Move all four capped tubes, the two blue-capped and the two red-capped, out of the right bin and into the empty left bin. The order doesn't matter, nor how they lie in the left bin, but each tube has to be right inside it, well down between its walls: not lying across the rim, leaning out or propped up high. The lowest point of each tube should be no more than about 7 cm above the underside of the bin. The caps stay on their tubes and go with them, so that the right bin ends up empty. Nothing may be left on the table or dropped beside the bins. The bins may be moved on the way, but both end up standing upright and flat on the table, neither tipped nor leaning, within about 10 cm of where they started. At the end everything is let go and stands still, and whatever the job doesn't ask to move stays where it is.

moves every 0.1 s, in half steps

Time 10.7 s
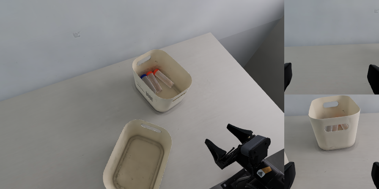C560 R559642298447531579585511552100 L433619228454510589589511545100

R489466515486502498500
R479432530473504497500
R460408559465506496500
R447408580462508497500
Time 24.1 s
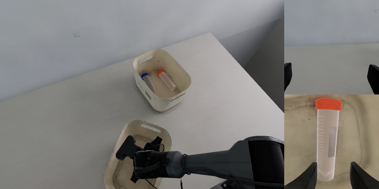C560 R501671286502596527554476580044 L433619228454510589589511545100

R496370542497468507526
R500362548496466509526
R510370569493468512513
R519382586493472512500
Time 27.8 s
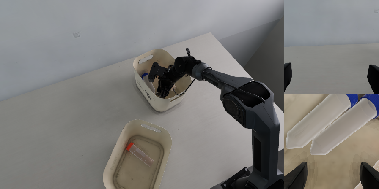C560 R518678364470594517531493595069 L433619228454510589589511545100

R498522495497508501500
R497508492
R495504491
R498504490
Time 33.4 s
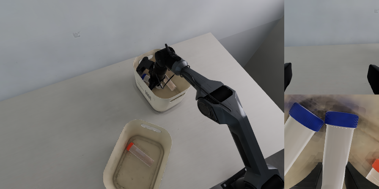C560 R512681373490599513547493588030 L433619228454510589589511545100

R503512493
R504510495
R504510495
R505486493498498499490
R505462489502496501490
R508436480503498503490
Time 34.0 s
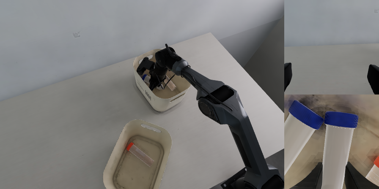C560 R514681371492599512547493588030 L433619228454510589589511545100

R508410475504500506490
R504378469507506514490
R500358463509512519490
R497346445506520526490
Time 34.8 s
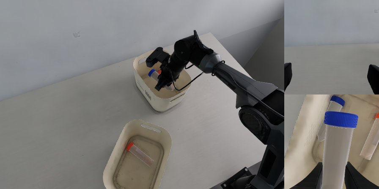C560 R518646349479597513560502580029 L433619228454510589589511545100

R458392372499496528490
R452418361497484523490
R448436353496478520490
R447460350495470517490
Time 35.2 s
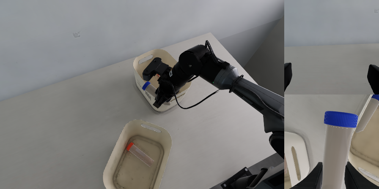C560 R512637329472596508554509584029 L433619228454510589589511545100

R447478350494466515490
R447504357494460510490
R443522366494458508490
R447546378496458505490
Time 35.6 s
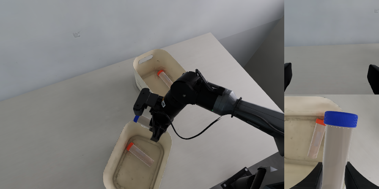C560 R506642300473596493531516594029 L433619228454510589589511545100

R446564389497458503490
R450580401499462502490
R449594409500466500490
R452594424499474502490
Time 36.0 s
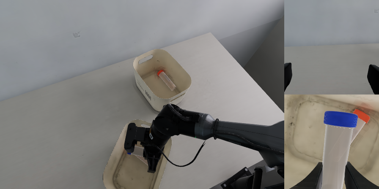C560 R501659282482597485510517598029 L433619228454510589589511545100

R451588434498478504490
R453574446500486506490
R454566455501492507490
R456554465501496509490
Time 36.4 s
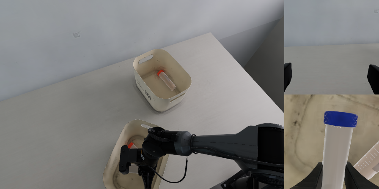C560 R498675273487598482501518598029 L433619228454510589589511545100

R458544470500498511490
R464520483500502511490
R470500494500502511490
R474488500502504512490
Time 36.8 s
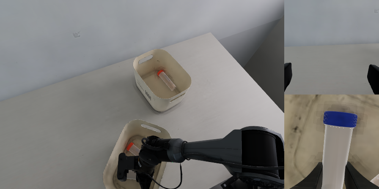C560 R496681270487598482500518598029 L433619228454510589589511545100

R476486501500504511490
R476486501500504511490
R478486502501502509490
R480486502501502509490
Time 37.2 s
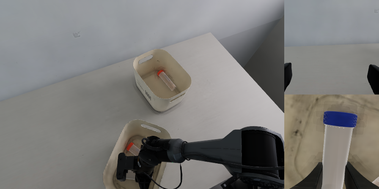C560 R495681269486597482501518598029 L433619228454510589589511545100

R484488502501500507490
R486488503
R490490502
R495492502
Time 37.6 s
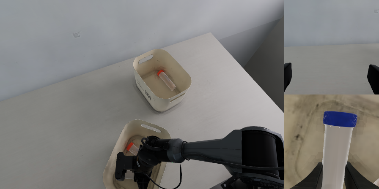C560 R494680270484597482500518598029 L433619228454510589589511545100

R497494501
hold
hold
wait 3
R500500500500500500516
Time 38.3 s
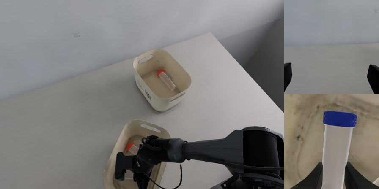C560 R493680270483597482500518598029 L433619228454510589589511545100

R500500500500500500516
R500500500500500500513
hold
hold
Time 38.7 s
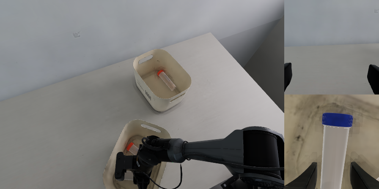C560 R493680270483597482500518598044 L433619228454510589589511545100

hold
hold
R503472519504494502500
R504444536508488506500
R512414555514482508500
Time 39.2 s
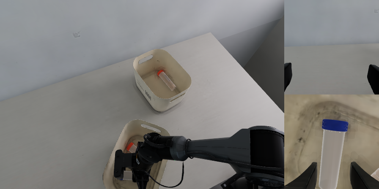C560 R492674272479596484496515599044 L433619228454510589589511545100

R519400569518478508500
R526390584524478510540
R530382595527478509540
R535386608527486507537
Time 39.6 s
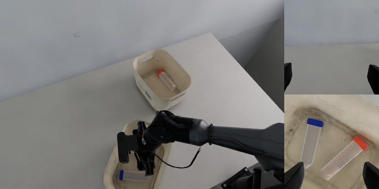C560 R494654286472596493484503599083 L433619228454510589589511545100

R540390616528492505518
R551416632522506500507
R558438641514518497500
R565466651507528494500
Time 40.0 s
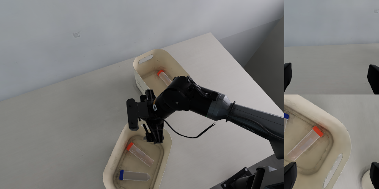C560 R499639305468595504487491599096 L433619228454510589589511545100

R566486653500534494500
R568512654493536495500
R571526653489538495500
R568540643488534497500
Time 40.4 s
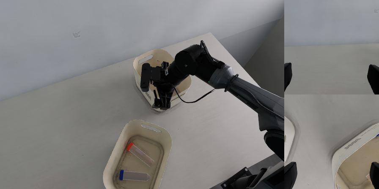C560 R510638335470595512510490599096 L433619228454510589589511545100

R562546632487532501500
R550548605488526502500
R540544581488520502500
R524530542491510501500
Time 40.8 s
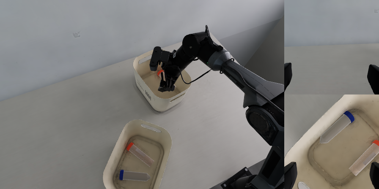C560 R518644353470595513524495597096 L433619228454510589589511545100

R513520516494504500500
R506512500
R503510497
R505512498
R505512498
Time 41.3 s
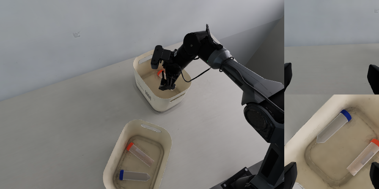C560 R518644354470595512525495597096 L433619228454510589589511545100

R505510498
R503508499
R503504499
hold
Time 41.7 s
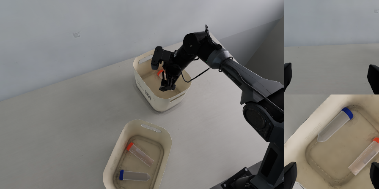C560 R519645354471595511525497597096 L433619228454510589589511545100

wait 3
R487526521502484501500
R476552542506468502500
R472576547506460502500
R474588541505460504500
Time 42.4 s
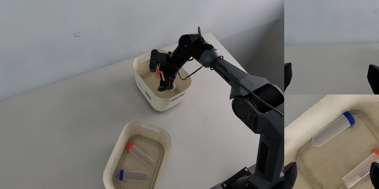C560 R516653358469595507512497599096 L433619228454510589589511545100

R481582525501474507500
R486576512497488507500
R492568499492504508500
R496570490486516507500
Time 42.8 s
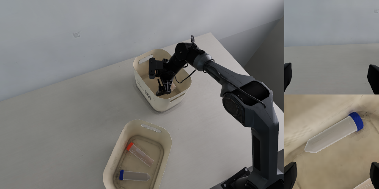C560 R514666360465594501502500600096 L433619228454510589589511545100

R499568482484524506500
R501564481482530506500
R501556481485532505500
R501552481486532503500
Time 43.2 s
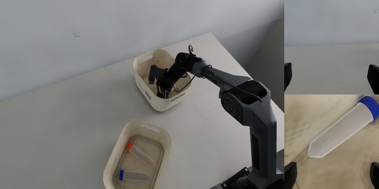C560 R514677356462592497517511598096 L433619228454510589589511545100

R500534489493522501500
R500518496497512501500
R498506499
hold
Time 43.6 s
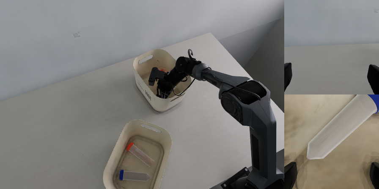C560 R515680355461592497524513596096 L433619228454510589589511545100

hold
hold
hold
hold
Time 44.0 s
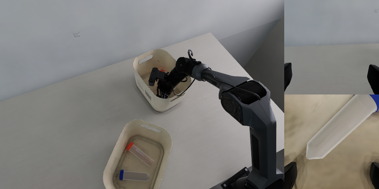C560 R515681355462592497525513596096 L433619228454510589589511545100

hold
hold
hold
R489502506509500510500
R479504513515498521500
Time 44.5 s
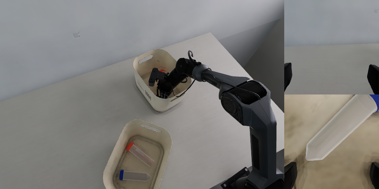C560 R514681355461592498526513596096 L433619228454510589589511545100

R479502524524500525500
R486500533529502525500
R495496528522504516500
R500494520512502507500
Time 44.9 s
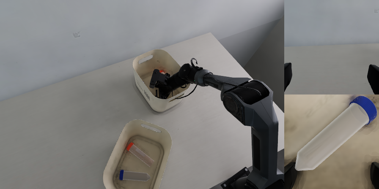C560 R511683358449585510525504597096 L433619228454510589589511545100

R509492515505502493486
R518494514501502483486
R526492522500504474478
R529492525500506468484
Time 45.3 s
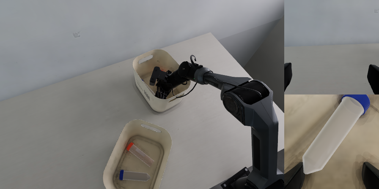C560 R513682361454588513529501596075 L433619228454510589589511545100

R529496523509504469478
R530502517514504471485
R525502517520502474478
R523492523524502478484
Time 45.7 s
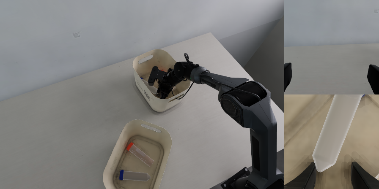C560 R517683364469593518531492595046 L433619228454510589589511545100

R509492521508502486504
R496496514492504494510
R487500505477506499516
R488508497470506500512
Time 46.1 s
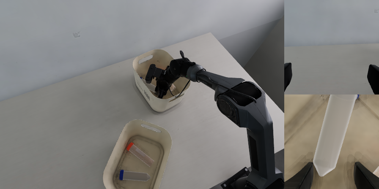C560 R516682366474595517532492594056 L433619228454510589589511545100

R484510498477504508506
R481508503488502514500
R478506512497502518500
R477504519502500520500
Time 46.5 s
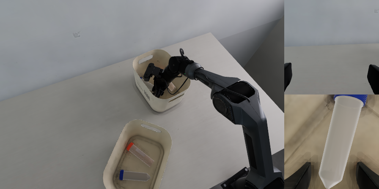C560 R512683365467594509534503594059 L433619228454510589589511545100

R485502520505500515486
R494500515503500508486
R502502510500500500477
R506504507498500499483
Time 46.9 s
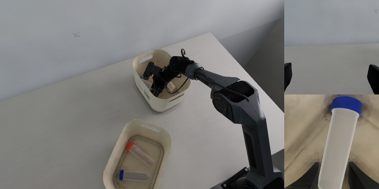C560 R510683367462592511534503594035 L433619228454510589589511545100

R504504506498500499462
R507504505499498497468
R504502502499498497472
R503502499501498498473
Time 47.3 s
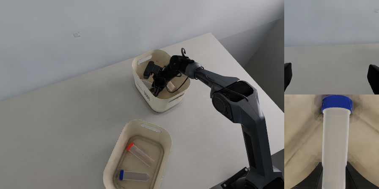C560 R510683368462592511535503594028 L433619228454510589589511545100

R503502499501500498473
R503502499
R503502499
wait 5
R504478495500498500490
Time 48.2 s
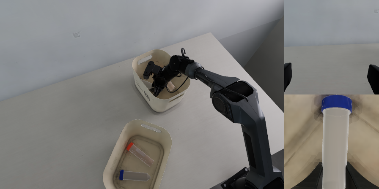C560 R510683368463592511534503594028 L433619228454510589589511545100

R507454494
R514428486502504501490
R518408484504512502490
R522392472507528505490
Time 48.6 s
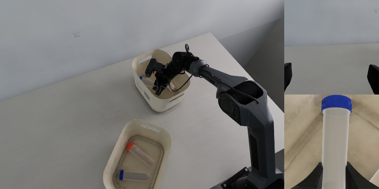C560 R513674365465593511537503593028 L433619228454510589589511545100

R527384461506540507490
R526374444507550514490
R522366436509554521490
R510368418512546524490
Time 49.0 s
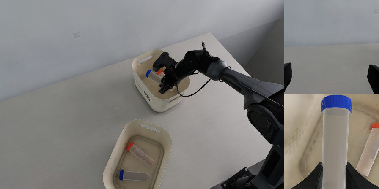C560 R519654354465591523560503580028 L433619228454510589589511545100

R500374407512536524490
R486394388514516519490
R477412378514500512490
R466436367516482504490
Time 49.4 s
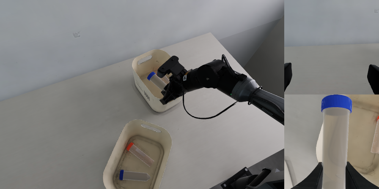C560 R518638334461587531566503575028 L433619228454510589589511545100

R460452362515470500490
R455474358510462496490
R456490356508458492490
R457520359499462487490
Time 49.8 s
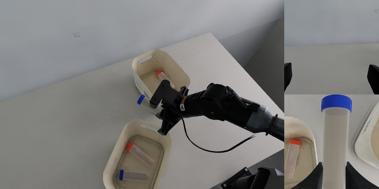C560 R511635310459587526547496588028 L433619228454510589589511545100

R457542363493466480490
R458574381485480474490
R461598397480492470490
R464620414480504470490
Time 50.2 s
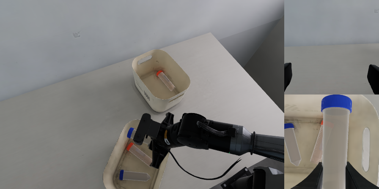C560 R505648290470594514535497594028 L433619228454510589589511545100

R466628425484510472490
R466620440489514480490
R464610451494514489490
R466588462497512497490
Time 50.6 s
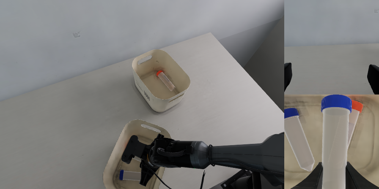C560 R501669280485598510540497591028 L433619228454510589589511545100

R467574469499510502490
R475544483498506504490
R482520490
R487504495
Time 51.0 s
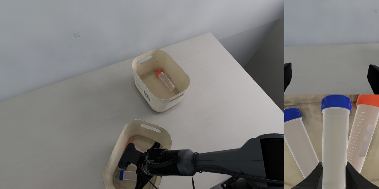C560 R499676277486598510543497590028 L433619228454510589589511545100

R490500498
R490500498
R490500498
R493500497
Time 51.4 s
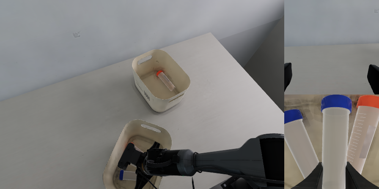C560 R498676277486598510543497590028 L433619228454510589589511545100

R494498498
R496498498
hold
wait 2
R498498499500500500517
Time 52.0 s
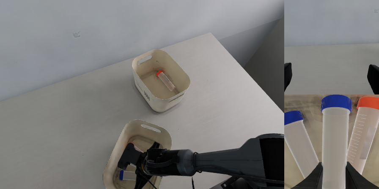C560 R498676277485598510543497590028 L433619228454510589589511545100

R498498499500500500517
R498500499500500500514
hold
hold
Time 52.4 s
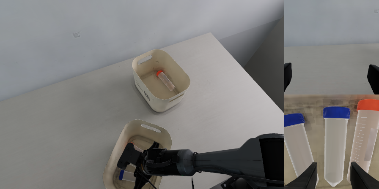C560 R498676277485598510543497590044 L433619228454510589589511545100

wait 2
R504468517504506502500
R506434533507512503500
R513398551511520505500
R520374567516524504500
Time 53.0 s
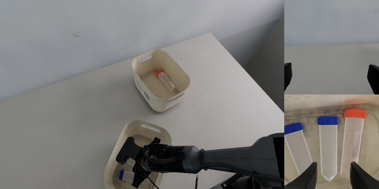C560 R497666281482597514549496587044 L433619228454510589589511545100

R528368583517532505540
R534366594517536505540
R544384613515548506538
R551400627513556505519
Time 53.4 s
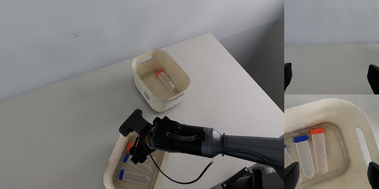C560 R500646296483595525567493574093 L433619228454510589589511545100

R561432640507564505507
R567456647505570504500
R572480651500570504500
R572500651498570504500
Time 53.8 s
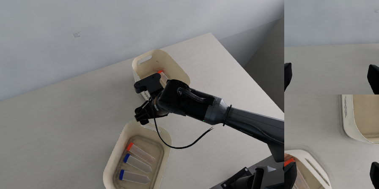C560 R508638318489594532588495547096 L433619228454510589589511545100

R572514651498566504500
R571520647500564506500
R566526638501558509500
R563528630502554510500
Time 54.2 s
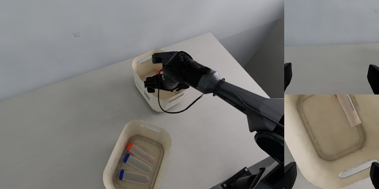C560 R520642345498594534600499508096 L433619228454510589589511545100

R551524608502542510500
R539520588505532509500
R522508550504518506500
R509502525503510503500
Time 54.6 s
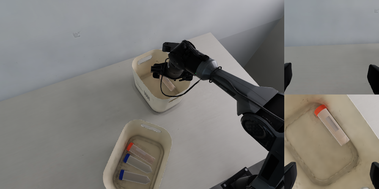C560 R526646358501594535600502491096 L433619228454510589589511545100

R502498510
R502496505
R505496504
R505498504
R504498502
R504498502
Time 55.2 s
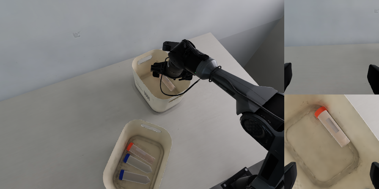C560 R525646359501594535599503489096 L433619228454510589589511545100

R504498502
hold
hold
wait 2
R485512509497514507500
